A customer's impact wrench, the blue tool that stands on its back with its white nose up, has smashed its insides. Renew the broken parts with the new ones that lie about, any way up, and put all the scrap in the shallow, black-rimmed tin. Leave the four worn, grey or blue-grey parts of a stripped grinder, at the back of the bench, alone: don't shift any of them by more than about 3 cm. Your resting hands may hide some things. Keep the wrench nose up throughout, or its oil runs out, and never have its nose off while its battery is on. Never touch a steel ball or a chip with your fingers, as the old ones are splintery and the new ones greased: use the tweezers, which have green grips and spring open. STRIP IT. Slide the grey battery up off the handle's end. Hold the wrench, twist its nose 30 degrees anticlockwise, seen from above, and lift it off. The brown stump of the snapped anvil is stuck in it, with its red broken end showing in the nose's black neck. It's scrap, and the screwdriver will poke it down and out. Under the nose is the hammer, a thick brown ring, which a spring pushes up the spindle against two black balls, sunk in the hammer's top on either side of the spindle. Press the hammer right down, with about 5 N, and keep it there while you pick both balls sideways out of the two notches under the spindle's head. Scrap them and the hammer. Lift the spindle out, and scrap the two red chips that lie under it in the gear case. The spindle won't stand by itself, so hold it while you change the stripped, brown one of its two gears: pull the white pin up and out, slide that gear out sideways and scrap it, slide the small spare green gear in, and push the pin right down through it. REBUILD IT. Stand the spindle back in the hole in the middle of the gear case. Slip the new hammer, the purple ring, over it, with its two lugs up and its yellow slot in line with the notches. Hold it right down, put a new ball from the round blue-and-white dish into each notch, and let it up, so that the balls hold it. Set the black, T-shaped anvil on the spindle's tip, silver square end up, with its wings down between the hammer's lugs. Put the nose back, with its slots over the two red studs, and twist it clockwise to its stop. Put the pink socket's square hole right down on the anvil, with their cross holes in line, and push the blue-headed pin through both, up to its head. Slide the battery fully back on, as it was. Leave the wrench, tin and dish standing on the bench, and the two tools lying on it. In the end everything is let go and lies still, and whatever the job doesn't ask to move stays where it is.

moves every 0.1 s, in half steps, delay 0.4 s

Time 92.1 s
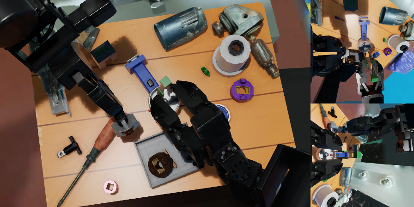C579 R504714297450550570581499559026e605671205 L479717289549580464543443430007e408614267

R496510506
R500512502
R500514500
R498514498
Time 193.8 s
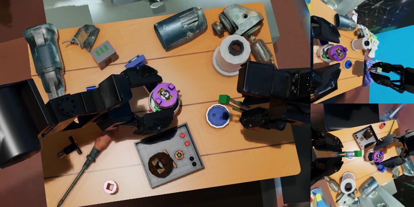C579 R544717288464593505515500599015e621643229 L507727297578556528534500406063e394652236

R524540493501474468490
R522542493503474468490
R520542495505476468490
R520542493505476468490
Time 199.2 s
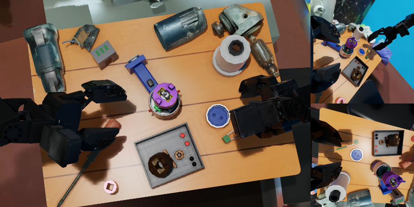C579 R549737292470595511471480594050e622637232 L484721285575564516475550417062e381635227

R499492520499526530508 L472508489525528511495
R499492520499528528509 L470510489525528513492
R499494520499528526506 L470510489527528513494
R499494520501530524509 L472508489527526513492
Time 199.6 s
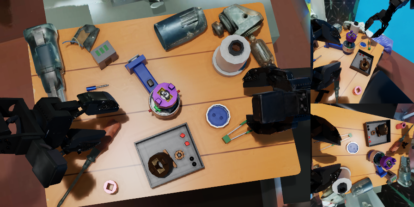C579 R547735296454587516489477597058e625637227 L478723282572568514457559432056e379633226

R499494520501530524507 L471508487527526513495
R497494518499530522508 L473506485527528511493
R497494520501532522506 L471508487527528513494
R497494518501534520508e499518476 L471510487527528513492
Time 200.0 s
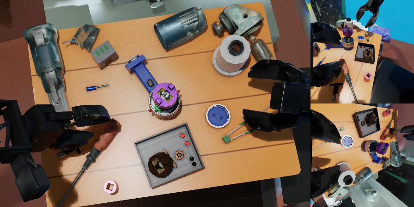C579 R546732300440575528516477596068e626639222 L471726279567573513438565457048e378631224

R499498516501534518506 L475508487527528513494
R493494516501534518500 L473510485525528513492
R489492517501534518500 L475510485525528511494
R489492517501534516500 L473510485525528513495
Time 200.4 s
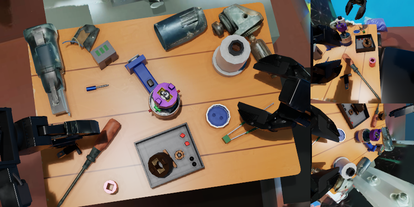C579 R545731305437565543540481589077e626641219 L465728276563576514426565484041e377628222

R491494516501534516500 L473512483525528513500
R489494517501534514500 L475512483527528511500
R491496516501536512500 L473512483527528511500
R489496517501536512500 L475514481525526513500
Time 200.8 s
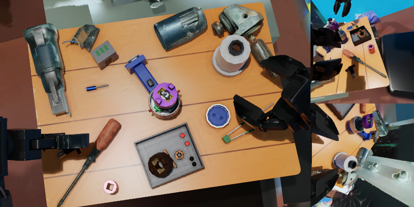C579 R546730309443557559564486576082e626644215 L459731273559579516419558511033e376625219

R489496517501536512500 L475514483525526513500
R489498517500536510500 L477514481525528511500
R491498516498536508500 L475514483525528513500
R491502516498536508500 L475516481525528513500
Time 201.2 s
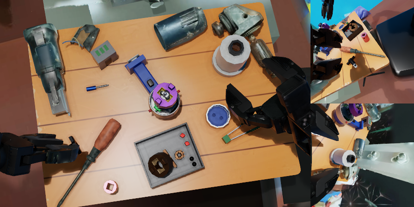C579 R545730314456552573583492556082e623649214 L453733271555581520419545538032e374622216

R491502518500536506500e458552494 L477516481525528511500
R494504508500522504500e470536491 L487510487512516505500
R500502502500508502500 L489510488510512506500
R506500502 L488510495516516507500
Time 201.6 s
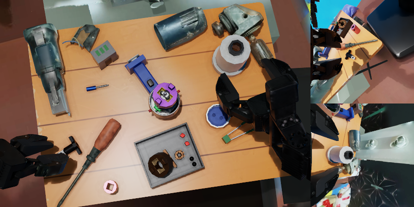C579 R545730317471550582594497535082e619655214 L449736268552582524425531558032e374620213

L483514489514516507500
L490510492508510506500
L496508496508508504500
L498508498510510504500
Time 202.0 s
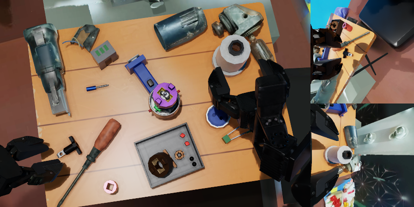C579 R543730319483550585598500520082e614662214 L445738266551582527433518572032e373619211

L496512496510510504500
L496512496510510506500
L498512496508510506500
L502508498504508502500
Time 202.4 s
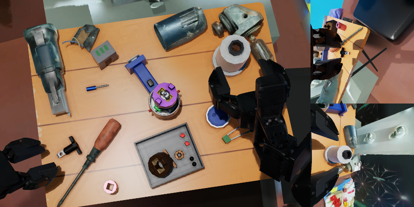C579 R544730319484549585598499519082e614662214 L443740265550582530439509578032e373619211

hold
hold
hold
hold
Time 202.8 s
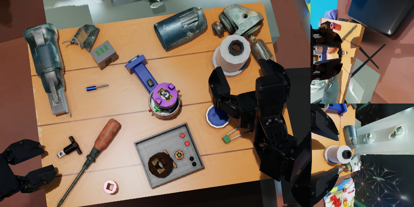C579 R544730319484549585598500519082e614662214 L442743264549581531445501584032e373620211

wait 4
R497514514 L510514506
R495524526 L516524509502498500500
R497522524 L514522507
R501518522 L510518504
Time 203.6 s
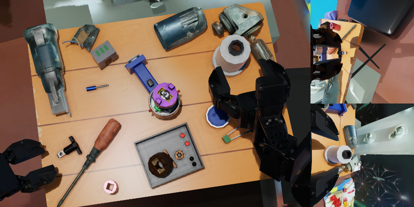C579 R544730319484549585598500519082e613662214 L442743264549581531446500584032e373621211

R497516520 L510516508
R499514518 L508516508
R499512514 L506514506
R500508510 L502510504
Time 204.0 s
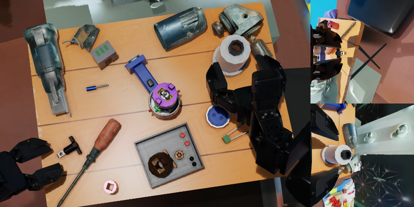C579 R543734322484549585598500519082e611664215 L444746265549581532445500584032e374624213

R498508508 L502508502
R498508510 L502508504
R496508510 L504508504
R498508510 L504508504
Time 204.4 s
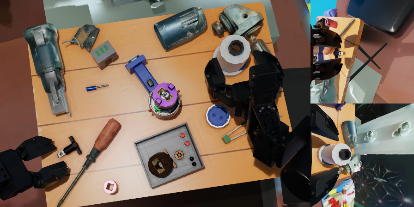C579 R542737326484549585598500519082e608666217 L446749267549581532445500584032e375628215

R498506506 L500506504
R500504504498498500470 L500504502500500500468
R498502502498498500470 L498502500500500500468
R500500500498500500473 L500500500500500500477
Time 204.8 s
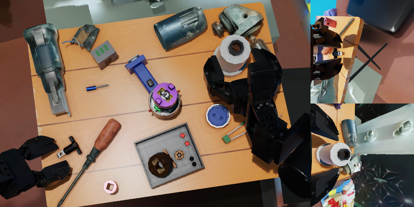C579 R542738328484549586598500519082e607667218 L447751267549581532445500584032e376629216

R502502500500500500484 L498500500500500500489
R502502498500500500487 L498500500500500500489
R502502498500500500487 L498500500500500500489
R500502498500500500487
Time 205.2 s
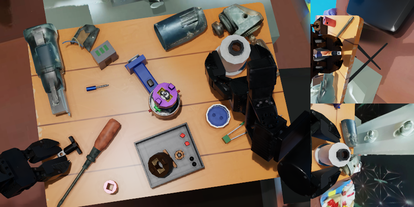C579 R542738329483550585598500519068e606667219 L448752268549581532445500584011e376630216

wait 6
R500482500 L500482500
R500464500 L502462500
R494446502500488500490 L506454508496488506490
R488434505502478502490 L509454514494476510490
R484444501504468502490 L521458513492470510490
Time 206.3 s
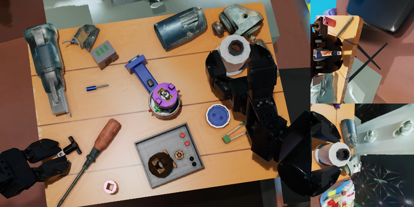C579 R542738328483550585598500519065e607666219 L447751267549581532445500584012e376629216

R474458495504462502490 L521466513491468512490
R473470489502462500490 L527470515488468511490
R473472489502462500490 L529470517488468509490
R472472489502462500490 L529470517488468509490
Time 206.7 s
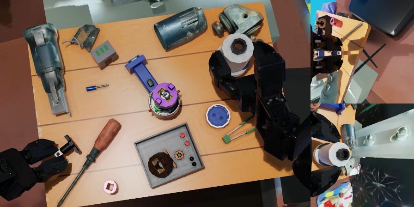C579 R542732327477551583596500527065e612662219 L447745267543584533438500579012e374625214

R473476489502462500490 L529470517486468509490
R475478489502462500490e504488508 L529472517486468507490
R475480489502462500490e500492508 L527474519486466507490
R476476491502464500490 L525476517484466505490
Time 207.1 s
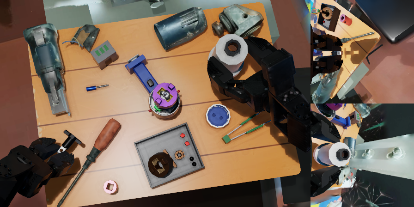C579 R535726323452550572583501555065e617655220 L450739269524591534419500558012e376628219

R476476491502464500490 L529474519484466503490
R474474491504462502490 L527474519484466503490
R474476491504462502490 L527476517484468503490
R486482501502480500490 L525476517484468503490
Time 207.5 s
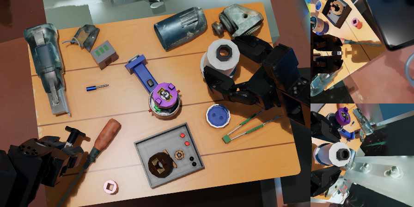C579 R530724319434551555564501576065e619652222 L454735270510596527407499537012e380634226

R496488508 L527476517484466501490e525530523
R498494506 L527476517484466499490e525528519
R496492504 L529480513482466497490
R496492504 L527480513482466497490
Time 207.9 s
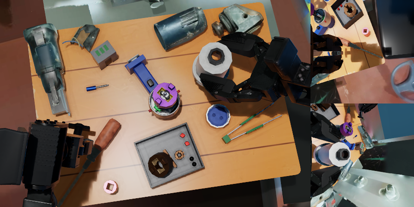C579 R525720315422550537543500590065e618651226 L459731272502599516401500513012e385639233

R496494504 L527478515484466497490
R498494502 L527476517484466495490
R498496502 L527478515484466493490
L525478517486464493490
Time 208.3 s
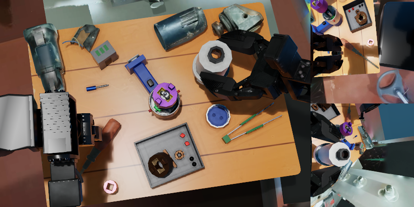C579 R525720316422550537542500591065e617651227 L463727275499600503401500488012e389643237

L527478515486466493490
L527478513484466491490
L527480513483466489490
L527480513485466489490
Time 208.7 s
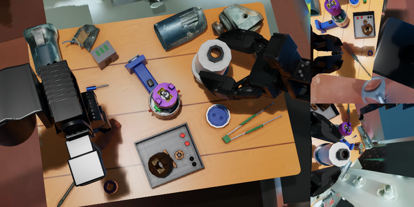C579 R524719316421550537542500591065e617651227 L467724276503600492406500467012e392646240

L529480513485466489490e502494508
L529480513487466487490e500494506
L525480515489466486490
L525480513489466486490
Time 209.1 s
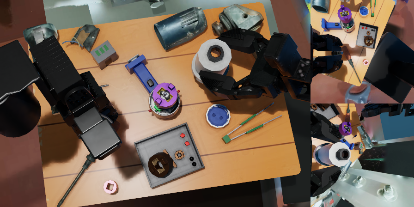C579 R524719316422550537542500591065e617651227 L473719279513597482419500442012e394647242

L527480511487466485490
L528480511489466484490
L529480513491466482490
L528480511493468482490
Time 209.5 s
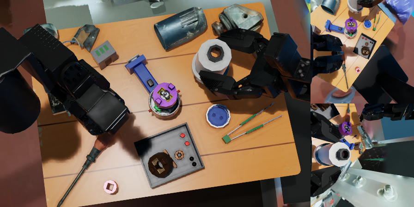C579 R524719316422550537542500591065e617651227 L478716282527594478436501423012e395647242

L527482511493466482490
L528482511493466482490
L527482511493466482490
L527482513495466480490
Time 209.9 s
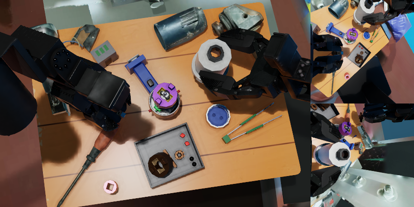C579 R524719316421550537542500591065e617651227 L484712284543588480457501410012e394649240

L528484511497468480490
L528486511499468480490
L530484511499466480490
L530486509499466480490
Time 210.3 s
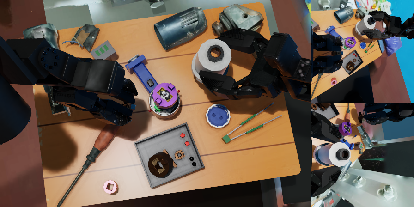C579 R524719316421550537542500591065e617651227 L489709287558581489481501402012e393651235

L530486509501468480490
L530490511501466480490
L530492511503466480490
L520494503501482488490
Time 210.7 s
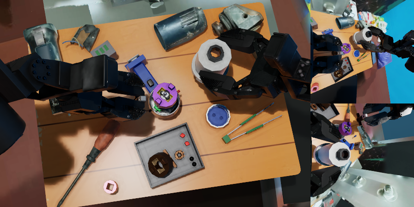C579 R524719316421550537542500591065e617651227 L493707290568574503503501400012e393655230

L516498501502484490490
L517496511503480488490
L520500503501480486490
L512498501502488492490
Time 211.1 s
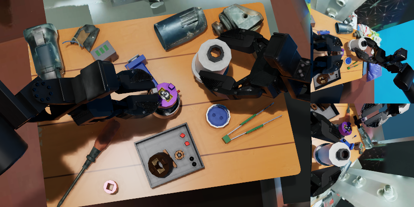C579 R524719316421550537542500591065e617651227 L499705294574564522528502404012e396663220

L510500500502490494490
L510500506504488494490
L512504503504486492490
L512504503504486492490
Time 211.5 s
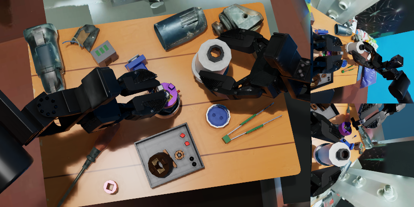C579 R524719316421550537542500591065e617651227 L502706295574558533540501409012e399668213

L510504504504488492490
L506500502502494494490
hold
L500496502
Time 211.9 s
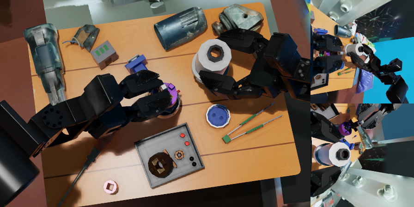C579 R524719316421550537542500591065e617651227 L504707296573555540548501412012e401670209

L502496502
L502496502
hold
hold
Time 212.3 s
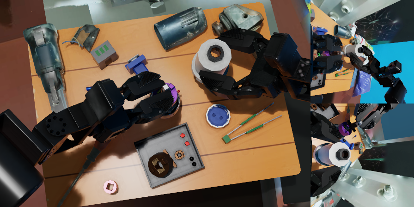C579 R524719316421550537542500591065e617651227 L505708296573552545552500415012e403672206

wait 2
L500504500
L498508500502500502490
L498514500
L498516498
L498516498
L500516496
L500512496
L500514496
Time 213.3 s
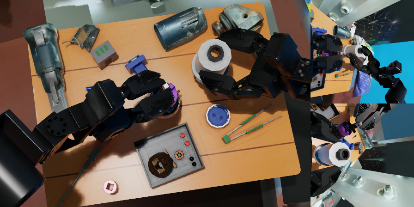C579 R524719316421550537542500591065e617651227 L505708297573551546552501415012e403672205

L500514498
L500514496
L502508496500500500519
L500504498500500500519
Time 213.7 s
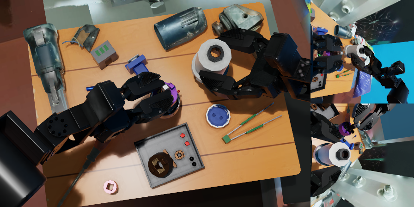C579 R524719316421550537542500591065e617651227 L504710297573551546552501415012e403672205

L500504498500500500516
L500502498500500500507
L500502498
hold
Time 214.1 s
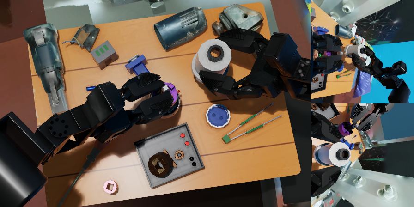C579 R524719316421550537542500591065e617651227 L504712297573551546552502415017e403672205

hold
hold
hold
hold
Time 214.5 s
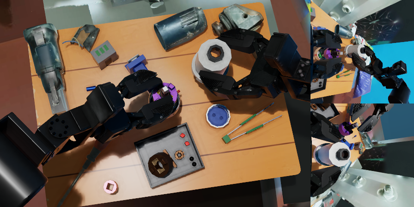C579 R524719316421550537542500591065e617651227 L504712297573551546552501415028e403671204

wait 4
L488484491
L475466483
L466464492498510506500
L466472499494520510500
L469488521495528514500
L475502533497532516500
L480514539497534520500
L484514537497534520500
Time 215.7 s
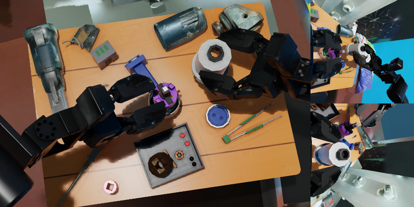C579 R524719316422550537542500591065e617651227 L501708293574553542549500413028e399669204

R498470496 L488512535499530516507
R494440492 L489512532501526514507
R490424494 L493512526501522512506
R481428487 L495510524501522512508
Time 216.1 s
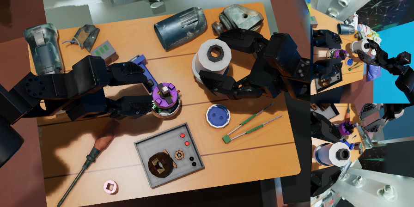C579 R524719316422550537542500591065e618650227 L496709297574564519525500403028e396663220

R475432479 L495512522501524512507
R471430473 L493512524503524512505
R463436468 L493512524503522514508
R458444464 L493514524503522514506
